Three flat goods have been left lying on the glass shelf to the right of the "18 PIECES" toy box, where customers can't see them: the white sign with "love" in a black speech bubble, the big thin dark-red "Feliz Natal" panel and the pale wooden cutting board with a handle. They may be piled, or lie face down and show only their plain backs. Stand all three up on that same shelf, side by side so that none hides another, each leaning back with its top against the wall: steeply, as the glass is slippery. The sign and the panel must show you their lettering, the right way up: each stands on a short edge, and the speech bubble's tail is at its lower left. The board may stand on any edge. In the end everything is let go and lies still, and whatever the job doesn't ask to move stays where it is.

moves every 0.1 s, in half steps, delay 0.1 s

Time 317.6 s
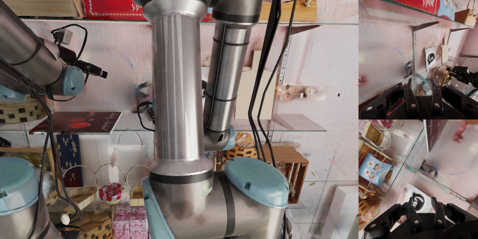C522 R494567460501526597448418523057 L431541455553544572580501440052

R454516495503496509500 L466486472500496498505
R454516495503496509500 L466488472500496498505
R453518493503494509500 L464488472500496498505
R453518493501494508500 L464488472500496500505
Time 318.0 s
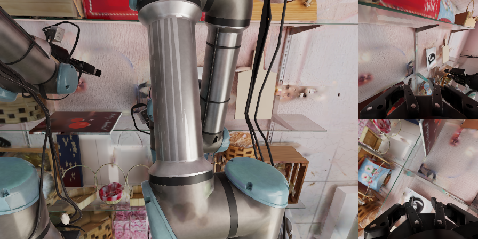C522 R489568459498525597451416521057 L427539451552543573581500442054

R453518493501494508500 L464486472500496500500
R453516493501496506500 L464486472
R453516493503496507500 L464486472500496500500
R453516493503496507500 L464486472500496500500
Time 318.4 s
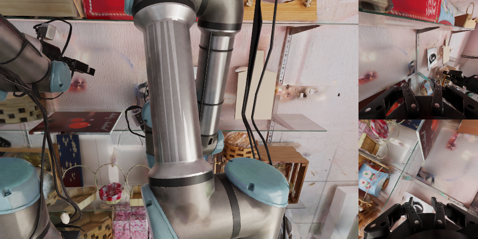C522 R483570458495525597453414519057 L422537448551543574582500443058

R453516493503496509500 L464486472502496500500
R453518493503496509500 L464486472502496498500
R453518493501496508500 L464488472
R453518493501494508500 L464488472500496498500
